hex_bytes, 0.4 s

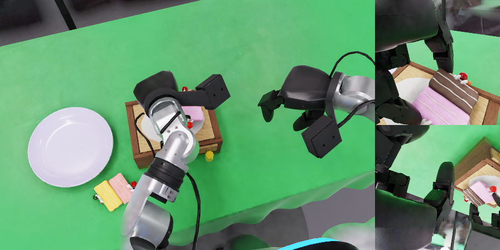R 189 595 269, -11 99 -5, -95 -9 29, 43, tips 13 54 133, 12 106 128, -32 41 64. L -22 643 326, 21 98 6, 20 2 -98, 60, tips 1 -50 124, 1 -120 133, -39 -44 57. Camera 771, 0 92 40, 100 0 0

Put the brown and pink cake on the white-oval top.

8008008008008008007A98008008008008008008008008008057FE80B7FD80380D8F6800800800800800800800800800
